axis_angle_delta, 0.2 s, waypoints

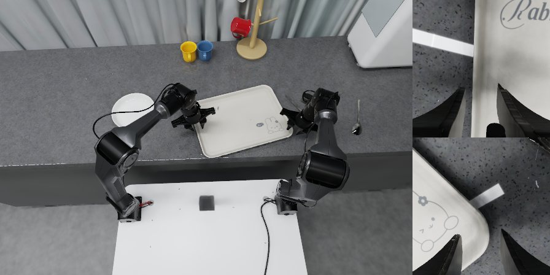R 239 -352 45, 11 9 -99, -52 -84 -14, 33. L 275 25 44, 5 -13 -99, 23 -96 14, 32. Camera -188 -5 840, 46 0 -89, -5 -100 -2

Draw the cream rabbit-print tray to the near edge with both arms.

right position: -0.2 -0.1 -1.5; rotation: -0.01 0.98 0.20 2.5; gripper: 3.2
left position: 0.0 0.1 -1.6; rotation: 0.86 0.52 -0.01 1.7; gripper: 3.2
